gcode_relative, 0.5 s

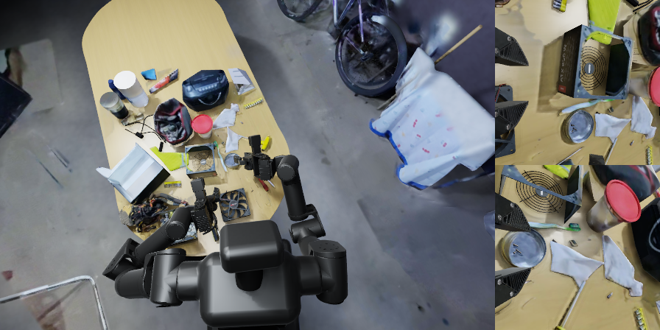R 504 21 118, 50 42 -76, 31 -90 -30, 47. L 326 166 148, 58 2 -81, 17 -98 10, 45. Camera 71 -3 1251, 32 0 -95, -3 -100 -1

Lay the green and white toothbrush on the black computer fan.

T1 G91 G1 X4.9 Y44.7 Z-14.3 A0.8 B3.8 C1.4 S45.5
T2 G91 G1 X-42.3 Y-6.1 Z-19.2 A0.2 B5.6 C2.6 S44.9
